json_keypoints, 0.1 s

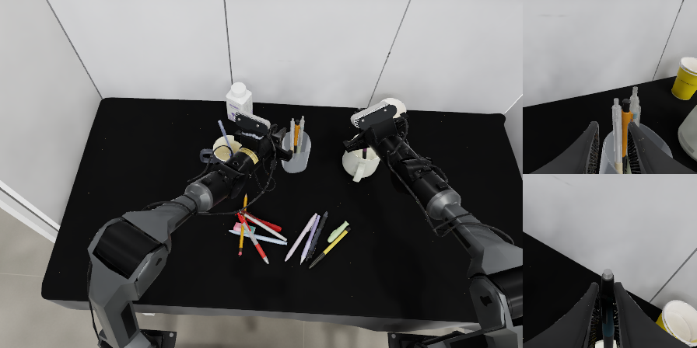R 482 -171 214, 90 26 -36, 37 -89 28, 8. L 473 16 159, 80 -51 -32, -48 -86 16, 20. Camera -48 51 900, 48 0 -88, 2 -100 1
{"right": {"points": [374.1, -202.1, 257.0, 476.3, -158.0, 210.1, 486.9, -183.1, 218.0]}, "left": {"points": [377.3, 77.1, 198.2, 463.7, -0.7, 162.5, 482.8, 33.7, 156.0]}}

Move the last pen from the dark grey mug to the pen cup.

{"right": {"points": [381.3, -203.6, 283.1, 483.2, -163.3, 232.9, 490.0, -181.9, 236.0]}, "left": {"points": [373.5, 101.7, 210.1, 460.3, 29.1, 165.5, 476.6, 64.7, 157.2]}}
